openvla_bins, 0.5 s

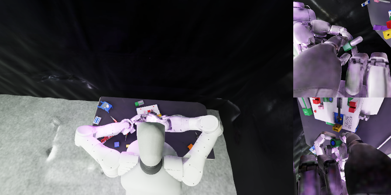R 17 188 1200, -17 4 98, 84 53 12, 32, tips -40 -74 200, -36 -113 198, -18 -75 99, 1 -78 91, 19 -87 80. L 15 196 1203, 97 21 9, 7 -63 77, 17, tips -40 83 194, -40 110 196, -17 75 101, 3 76 93, 21 82 84. Camera 1324, 2 -53 -85

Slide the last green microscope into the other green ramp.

128 129 129 128 129 127 25 130 123 126 130 133 126 128 128 128 128 128 128 128 128 128 128 127 128 128 128 127 29 128 128 128 128 128 128 128 128 128 128 128 128 128 128 128
